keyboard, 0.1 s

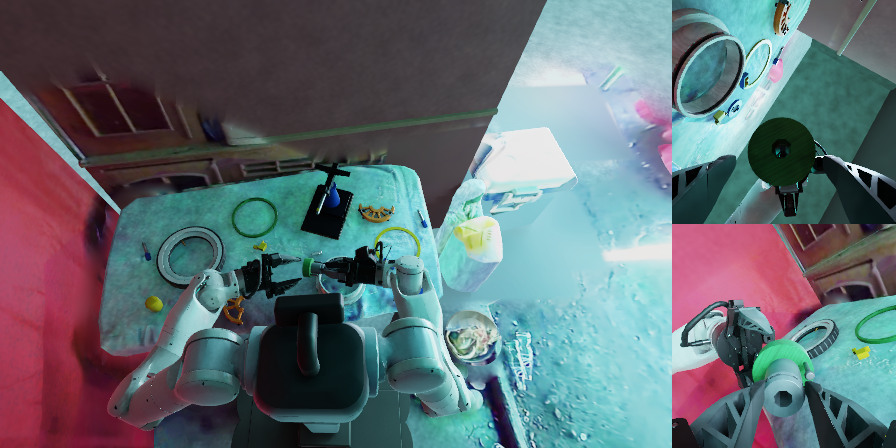R -30 1106 484, -98 14 17, 22 57 79, 32. L -113 1107 481, 93 17 33, -3 -86 52, 68. Camera 1320, 0 86 50, 100 0 0

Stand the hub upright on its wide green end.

R> x14 L> a2
